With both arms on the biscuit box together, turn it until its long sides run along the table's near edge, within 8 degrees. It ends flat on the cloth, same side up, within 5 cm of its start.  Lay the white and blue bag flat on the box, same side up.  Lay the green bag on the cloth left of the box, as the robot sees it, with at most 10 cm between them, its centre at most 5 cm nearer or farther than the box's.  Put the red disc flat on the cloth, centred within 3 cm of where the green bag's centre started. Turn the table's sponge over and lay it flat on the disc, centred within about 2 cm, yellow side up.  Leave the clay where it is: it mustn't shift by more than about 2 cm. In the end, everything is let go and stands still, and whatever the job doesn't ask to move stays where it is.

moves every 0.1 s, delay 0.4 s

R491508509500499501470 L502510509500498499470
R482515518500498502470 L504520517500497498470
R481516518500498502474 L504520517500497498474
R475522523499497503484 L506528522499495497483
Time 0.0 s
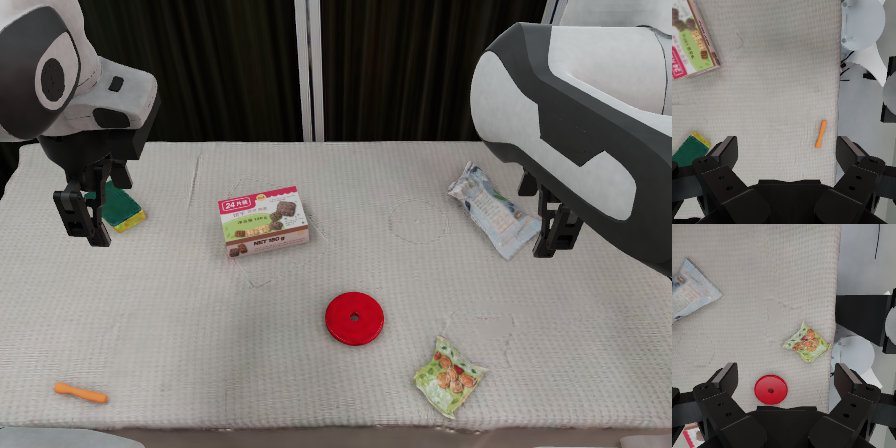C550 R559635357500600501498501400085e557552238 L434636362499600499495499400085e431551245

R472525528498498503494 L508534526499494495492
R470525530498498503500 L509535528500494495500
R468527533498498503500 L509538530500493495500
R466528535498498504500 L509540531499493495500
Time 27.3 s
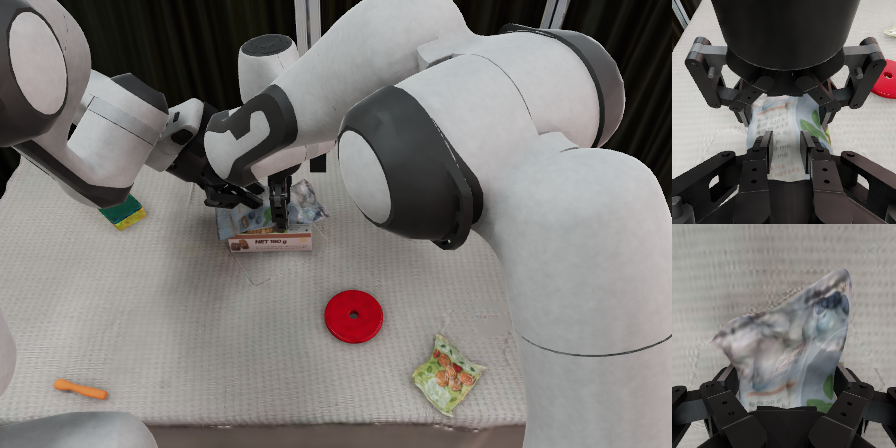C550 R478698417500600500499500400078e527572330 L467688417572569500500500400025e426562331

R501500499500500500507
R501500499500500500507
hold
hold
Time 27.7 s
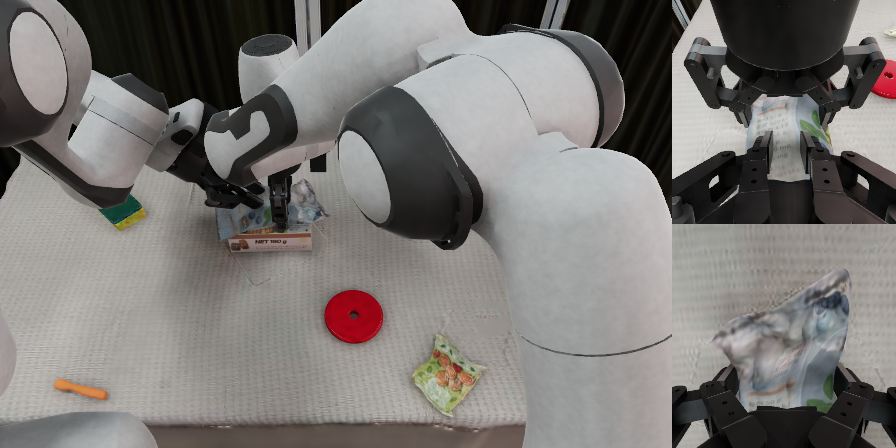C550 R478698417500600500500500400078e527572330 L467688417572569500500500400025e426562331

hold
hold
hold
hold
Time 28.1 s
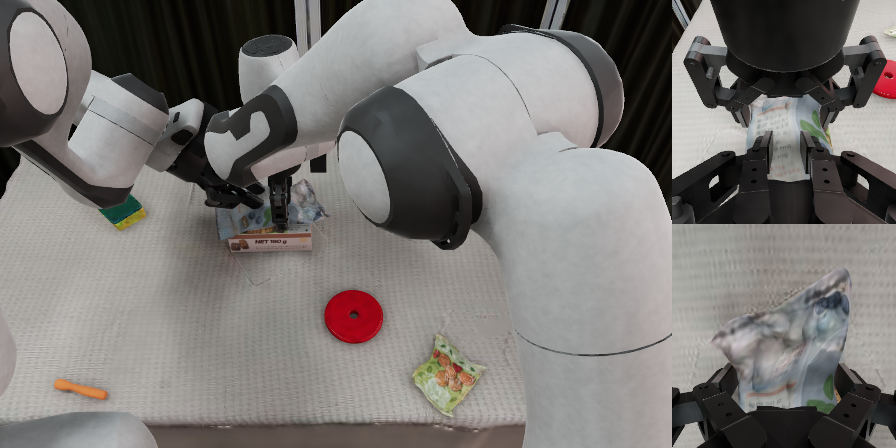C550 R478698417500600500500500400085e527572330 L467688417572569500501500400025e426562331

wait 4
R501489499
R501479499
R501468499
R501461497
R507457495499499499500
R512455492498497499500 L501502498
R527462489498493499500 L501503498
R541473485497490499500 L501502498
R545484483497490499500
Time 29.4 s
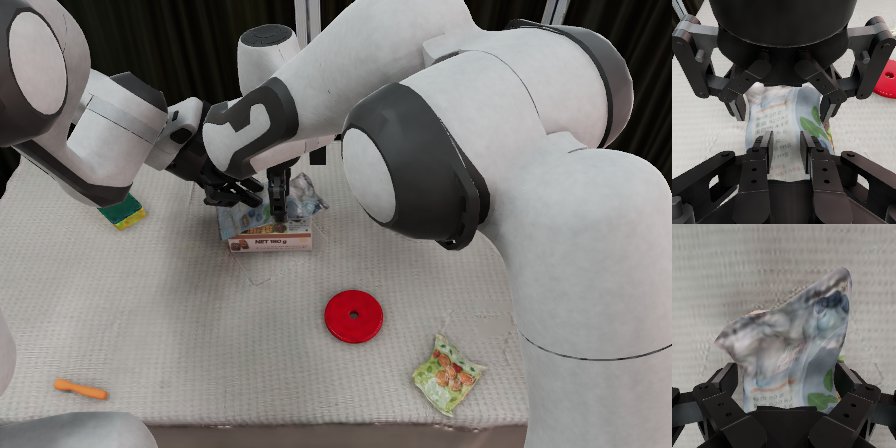C550 R478693419499600501500501400085e528570328 L467687417572569501501501400025e426562331

R549489481497489498500 L494493500
R548489480497488499500 L488486500
R545488481498488499500 L484480500
R546487482498487500500 L483474497499500501540
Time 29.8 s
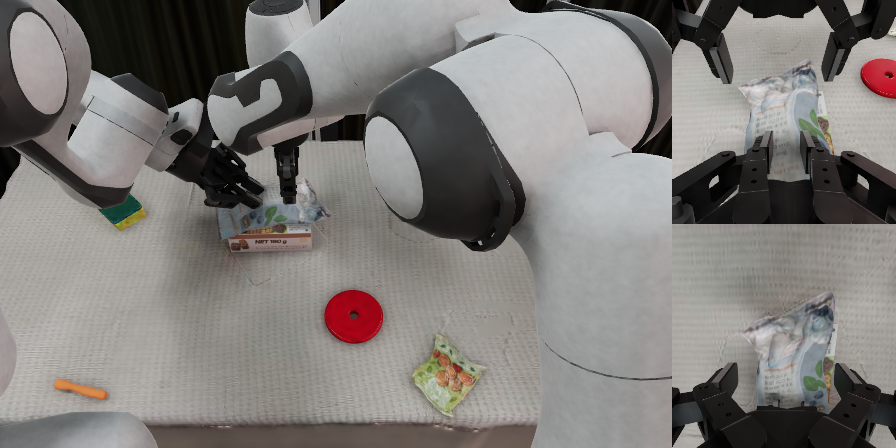C550 R483682419499600502507503400085e532565324 L467688417572569501501500400025e426562331

R547486482499487500500 L484470493499500502540
R545487483499487500500 L486470490498500503540
R546488483500487500500 L497476481497498507540
R546489483500487500500 L507483473496496511539
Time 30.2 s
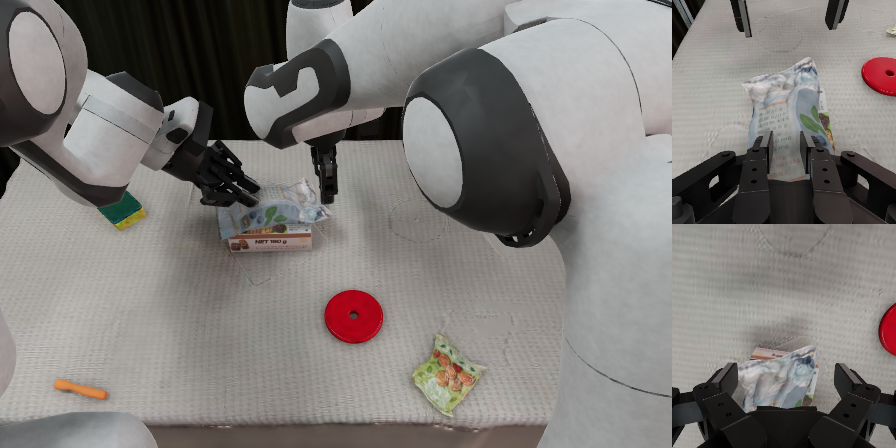C550 R497680417500600500519500402085e538560320 L465687418572570502502501400027e426561330

R544490484500487500500 L514490470496494514530
R545490484500487500500 L522494467496493517521
R546491485500487500500 L525495465496492518512
R544491486500487500500 L524496466497492518500
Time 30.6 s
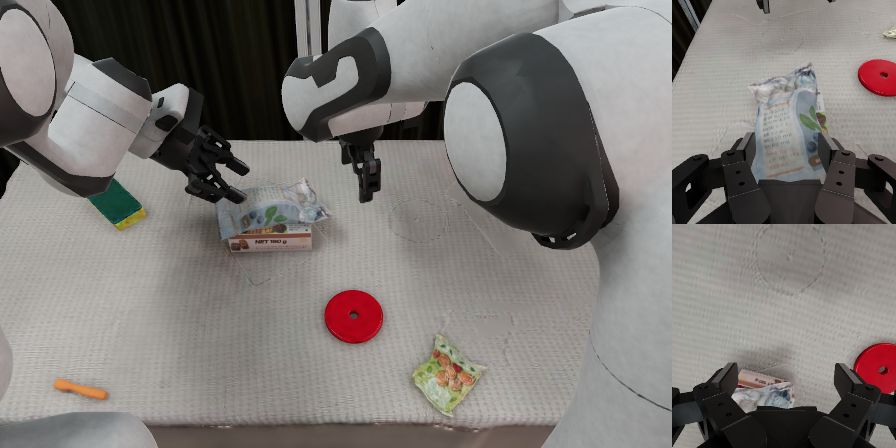C550 R511677414500600500531500405085e544556316 L462681417570572502503501400059e427558326

R545492486500487501500 L523496466497492518500
R545492486501486501500 L522496466498491518500
R544493486501487500500 L520496468498491518500
R544493486501487500500 L521496469498491518500
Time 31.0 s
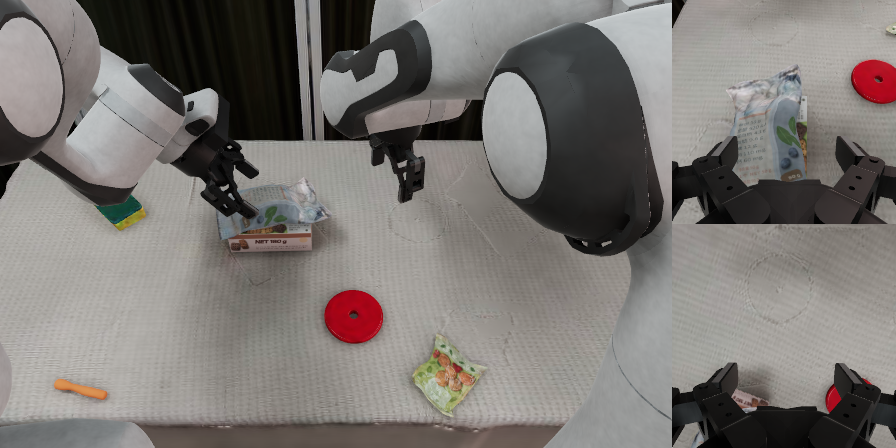C550 R525674412501600499544499410085e549553312 L469681410559581503509497400085e432553319

R545493485500486500500 L521496469498491518500
R543493486500487500500 L520496471499491517500
R543494487500487500500 L523497469499490518500
R541494487500487500500 L525498468499489519500
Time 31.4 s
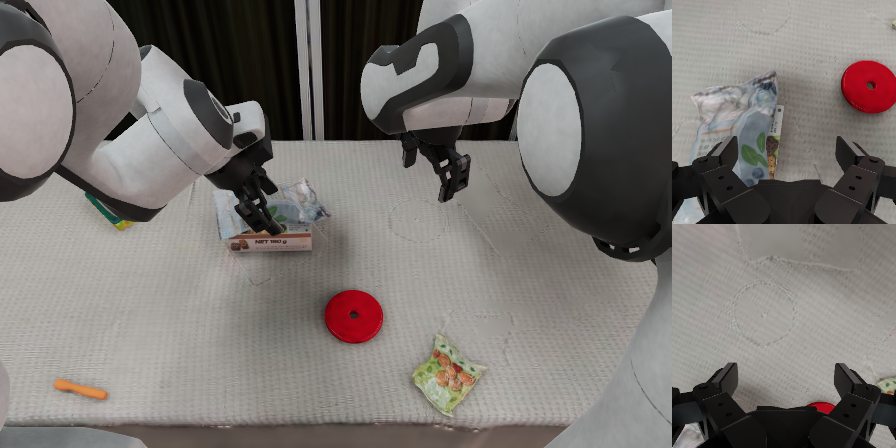C550 R539673410500600500555500417085e553550308 L478682401544590504517496402085e438550312

R532495488500490500500 L521498473500490516500
R519496491500493500500 L523499473500490511500
R507497493500496500500 L524501472499489508500
R500498495 L522502474499490506500
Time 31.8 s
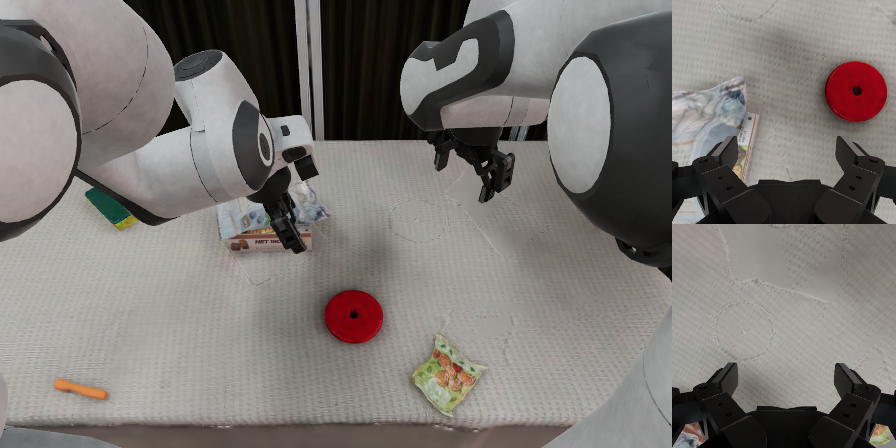C550 R553671407500600500566500425085e556549305 L486683393527596503525496403085e442548307

R498499495 L524504472498490505500
R498499496 L527505471498489503500
R498499496 L527507471498489503500
R498498497 L528508470498489502500
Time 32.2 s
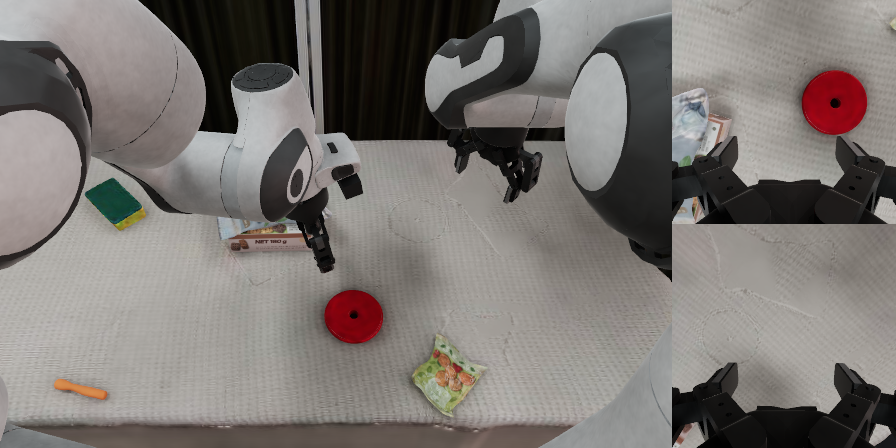C550 R560670406500600500571500429085e557548303 L495684384515599502533497406085e444548305

R499498497 L530510471498489502500
L529511473498490502500
L531512473498490502500
L532513473498489502500
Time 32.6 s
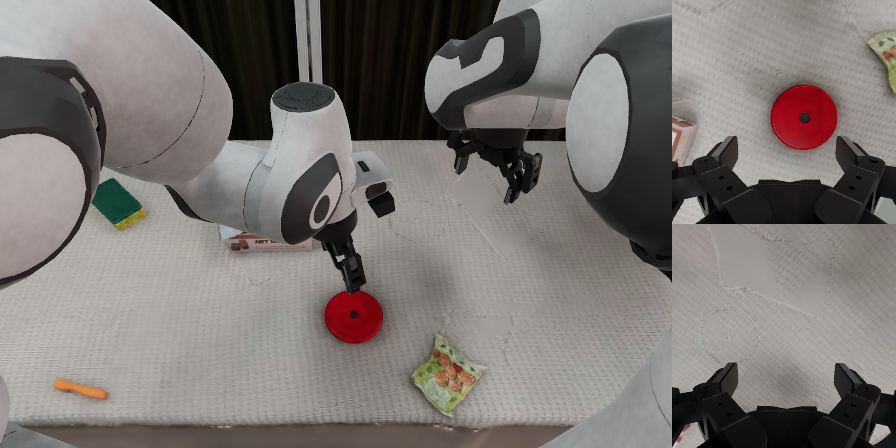C550 R560670405500600500571500430085e557548303 L504686375512599500542495409085e447548303

R502501501 L532512475498489501500
L534512475497489501500
L536512475497489501500
L536512477497490501500
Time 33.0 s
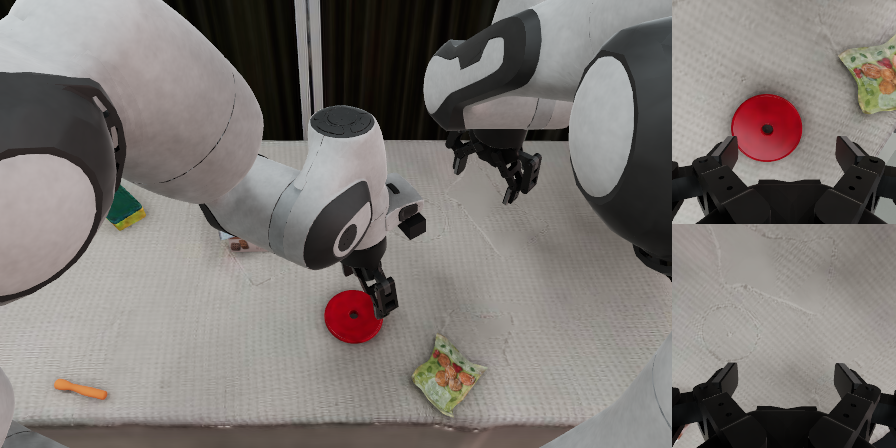C550 R559670405500600500571500430085e557548302 L513689366511599497550492414085e450548303

L537512477498490501500
L536512478498490501500
L534511481498490501500
L528509486498492500500
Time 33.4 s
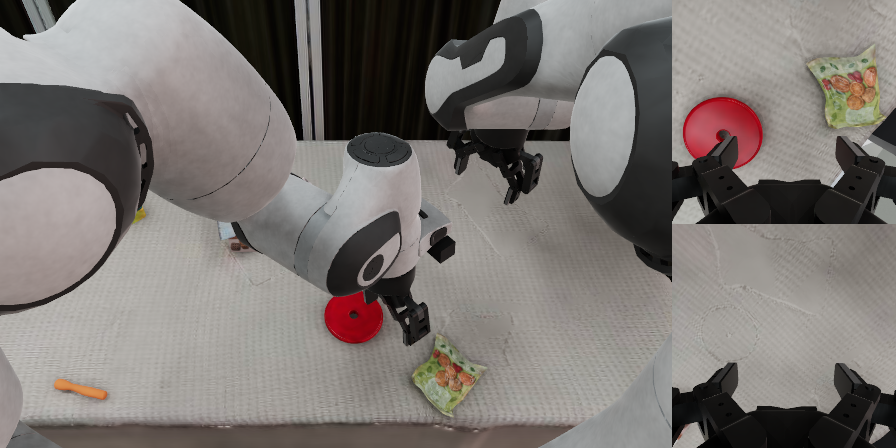C550 R559670405500600500571500430085e557548302 L522692356510599494558489419085e454550304

L524507490499493500500
L521506493499494500500
L518505494500494500500
L517504496500495500500
